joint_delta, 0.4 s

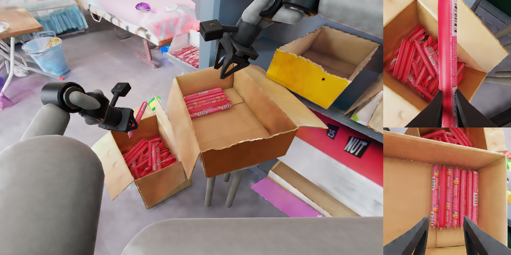R joints -69 43 -51 -105 12 27 -73, 531 -23 600, 6 43 -90, 94 28 19, 39. L joints 0 46 13 -128 63 80 0, 501 248 420, 46 -33 -82, -32 -93 19, 13. Torso joints 127. Base. Camera 64 58 864, 69 0 -72, -1 -100 0

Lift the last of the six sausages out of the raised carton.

R513466474548464540445501 L523377474533507510681494 B500500500
